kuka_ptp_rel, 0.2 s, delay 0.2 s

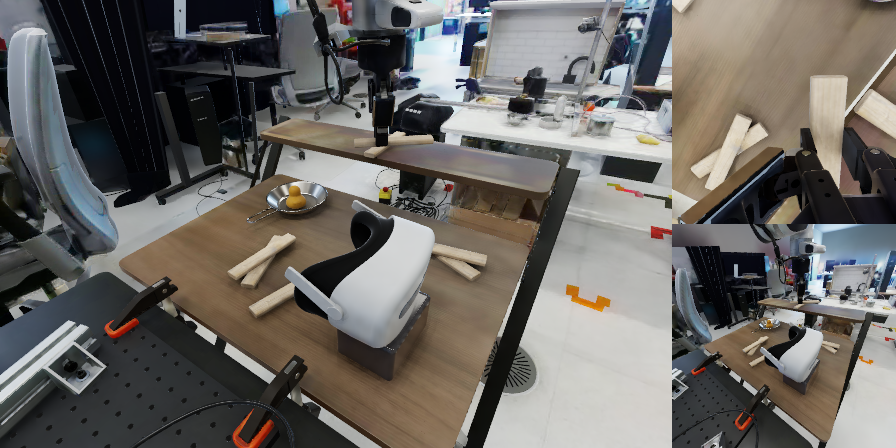R joints 7 40 -10 -83 7 124 49, 725 -5 186, 2 -1 -100, 80 60 1, 24. Camera 196 -318 404, 65 52 -55, 60 -80 -4

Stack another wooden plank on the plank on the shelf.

PTP_REL {A1 -1.62, A2 2.25, A3 2.29, A4 4.62, A5 -1.63, A6 -2.33, A7 -11.79}
GRIP(0.3)
